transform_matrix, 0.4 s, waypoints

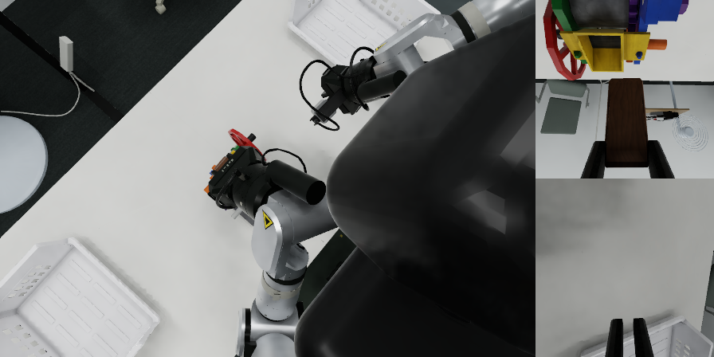R 293 -294 178, 42 11 -90, 90 1 43, 11. L 333 35 315, 72 0 -69, -2 100 -2, 38. Camera 170 86 932, 13 -14 -98, -75 -66 0
right matrix: -0.060 0.904 0.423 0.293 0.993 0.012 0.115 -0.294 0.098 0.427 -0.899 0.178; gripper: 0.011
left matrix: -0.695 -0.016 0.719 0.333 -0.025 1.000 -0.001 0.035 -0.719 -0.018 -0.695 0.315; gripper: 0.038

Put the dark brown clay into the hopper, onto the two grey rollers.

right matrix: -0.057 0.904 0.423 0.292 0.994 0.010 0.112 -0.294 0.097 0.427 -0.899 0.178
left matrix: -0.695 -0.009 0.719 0.332 -0.009 1.000 0.003 0.005 -0.719 -0.004 -0.695 0.291; gripper: 0.033
